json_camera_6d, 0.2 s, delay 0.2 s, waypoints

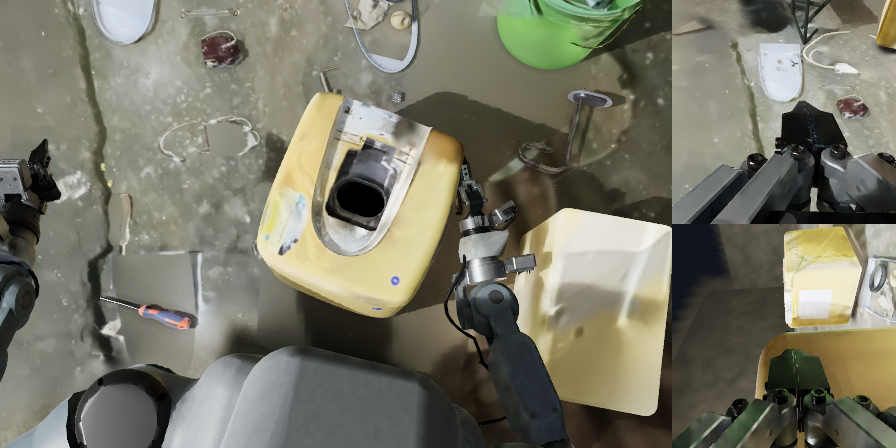R 233 -131 1197, -16 -97 20, 0 21 98, 0. L -483 -133 1061, -3 -80 60, 100 -3 0, 0. Camera 1443, 0 -21 -98
{"right": {"position": [0.233, -0.131, 1.197], "rotation": [0.987, -0.157, 0.034, -0.001, 0.205, 0.979], "gripper": 0.000}, "left": {"position": [-0.483, -0.133, 1.061], "rotation": [-0.017, -0.599, -0.801, 0.999, -0.034, 0.005], "gripper": 0.000}}

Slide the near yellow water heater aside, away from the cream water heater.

{"right": {"position": [0.232, -0.128, 1.195], "rotation": [0.987, -0.157, 0.036, -0.006, 0.188, 0.982], "gripper": 0.000}, "left": {"position": [-0.483, -0.133, 1.061], "rotation": [-0.023, -0.605, -0.796, 0.999, -0.041, 0.002], "gripper": 0.000}}
